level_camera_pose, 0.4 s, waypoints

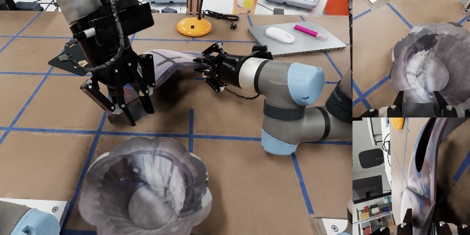R 60 394 572, -62 34 71, 13 93 -34, 22. L -69 310 294, 34 86 -38, -69 -4 -72, 39. Camera 481, -1 73 68, 100 1 0
R515599393438534571513593466022 L483578324534586462431496428039

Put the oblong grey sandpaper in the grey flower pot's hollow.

R515599393439535571513593465000 L487581302492591460402485484000
